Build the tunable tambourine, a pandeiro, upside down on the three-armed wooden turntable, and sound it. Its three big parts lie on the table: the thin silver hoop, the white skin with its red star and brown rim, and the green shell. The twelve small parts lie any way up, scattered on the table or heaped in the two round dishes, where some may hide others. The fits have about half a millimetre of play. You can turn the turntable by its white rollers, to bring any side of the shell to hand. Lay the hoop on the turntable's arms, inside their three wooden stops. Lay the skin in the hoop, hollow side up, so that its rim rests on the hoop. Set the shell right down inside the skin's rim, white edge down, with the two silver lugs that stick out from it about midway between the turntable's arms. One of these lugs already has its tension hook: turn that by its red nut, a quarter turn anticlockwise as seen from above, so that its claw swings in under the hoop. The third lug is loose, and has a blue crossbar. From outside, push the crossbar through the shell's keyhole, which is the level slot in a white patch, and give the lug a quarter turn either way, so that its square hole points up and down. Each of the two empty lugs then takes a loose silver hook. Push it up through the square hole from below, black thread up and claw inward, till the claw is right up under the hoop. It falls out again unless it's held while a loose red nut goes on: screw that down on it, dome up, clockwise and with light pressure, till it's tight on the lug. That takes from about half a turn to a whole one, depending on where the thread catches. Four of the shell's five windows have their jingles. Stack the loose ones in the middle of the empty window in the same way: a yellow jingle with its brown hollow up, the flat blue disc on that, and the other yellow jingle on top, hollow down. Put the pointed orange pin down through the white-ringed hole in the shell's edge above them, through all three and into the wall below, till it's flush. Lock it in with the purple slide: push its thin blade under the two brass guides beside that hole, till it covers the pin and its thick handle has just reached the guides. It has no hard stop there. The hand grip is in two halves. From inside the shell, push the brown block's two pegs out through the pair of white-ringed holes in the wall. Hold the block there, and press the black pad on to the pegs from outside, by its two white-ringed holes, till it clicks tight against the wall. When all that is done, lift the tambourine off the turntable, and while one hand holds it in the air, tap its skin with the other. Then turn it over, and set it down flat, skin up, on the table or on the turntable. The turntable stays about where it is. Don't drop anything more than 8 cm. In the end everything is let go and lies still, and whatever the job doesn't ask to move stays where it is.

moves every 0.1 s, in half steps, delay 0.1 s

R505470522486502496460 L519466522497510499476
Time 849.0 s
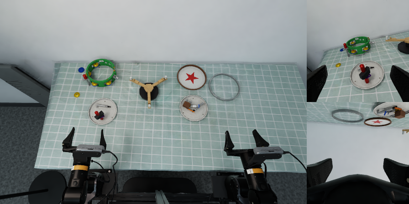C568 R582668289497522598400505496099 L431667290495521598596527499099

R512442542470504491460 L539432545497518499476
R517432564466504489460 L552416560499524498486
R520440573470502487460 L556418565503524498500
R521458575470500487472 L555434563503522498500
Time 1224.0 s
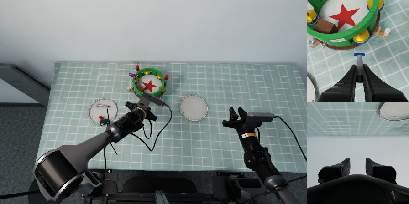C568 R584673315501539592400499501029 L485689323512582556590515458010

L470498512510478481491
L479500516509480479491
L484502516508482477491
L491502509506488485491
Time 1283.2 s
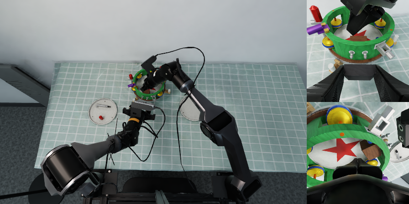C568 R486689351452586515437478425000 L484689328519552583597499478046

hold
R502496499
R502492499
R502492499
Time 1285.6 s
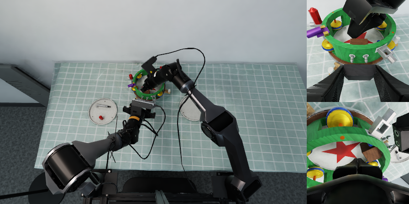C568 R486690351451586515438478425000 L484689330519552583597500477046

R495504487 L502500503
R495504487
R493504488
R494504490
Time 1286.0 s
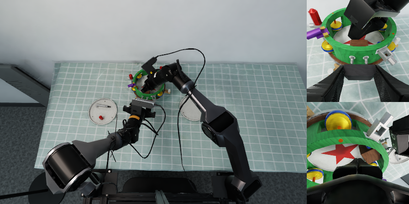C568 R486690350452586515438478425000 L484689330519552583597500477046

R492504490
R494502490
R494504490
R494504490
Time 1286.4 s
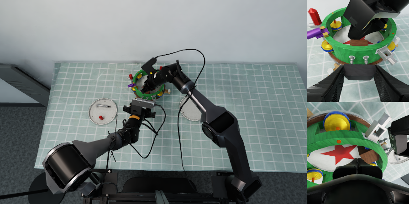C568 R486690349452586515438478425000 L484689330519552583597500477046

R492504490
R491504489
R493502488
R493504488
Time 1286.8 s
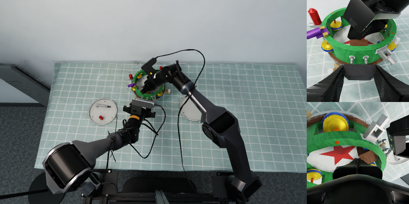C568 R486690349452586515438478425000 L484689330519552583597500477046

R494504490
R493504492
R493504492
R495504491
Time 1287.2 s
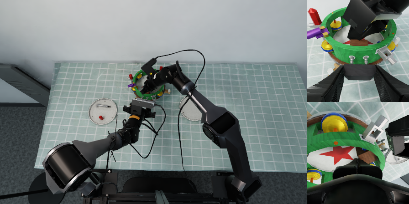C568 R486690348451586515438478425000 L484689330519552583597500477046

R495504491
R495504491
R495504491
R500500500500500500500
R500500500
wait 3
L501500502
L499502503
L499502503
L499502503
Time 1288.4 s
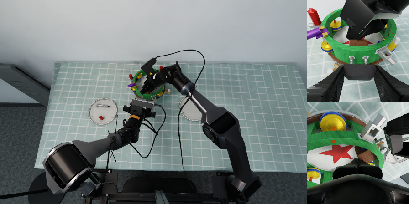C568 R485689348451586516438478425000 L484689330520552583597500477046

L500500504
L500500504
L500500504
L500500504
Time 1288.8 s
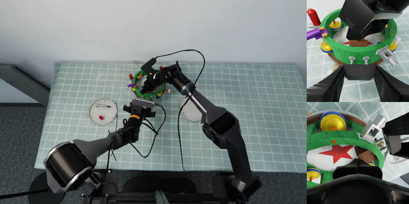C568 R485689348451586516438478425000 L484690331520552583597501477046

L500500504
hold
L500500504
hold
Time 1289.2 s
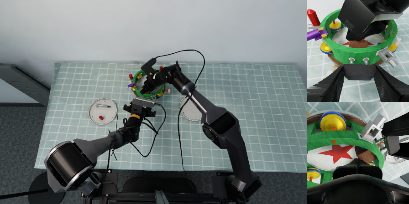C568 R485689348451586516438478425000 L484690332520552583597501477046

L500498504
hold
L500500504
L500500504
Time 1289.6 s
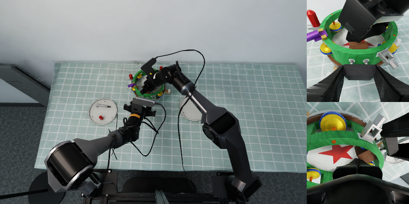C568 R485689348451586516438478425000 L484689332520552583597500477046

L500500504
L500500504
L501500506
L501500506
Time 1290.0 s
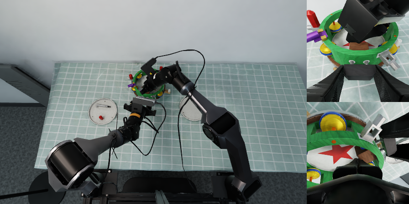C568 R485689348451586515438478425000 L484690333519552583597500477046

L501498506
L501498506
L501498506
L501498506
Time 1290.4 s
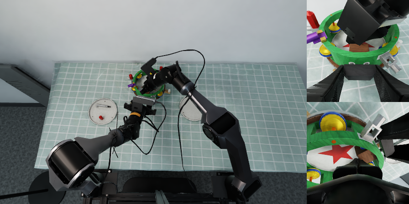C568 R485689348451586515438478425000 L485690334519552583597500477046

L501500506
L501498506
L501498506
L501498506
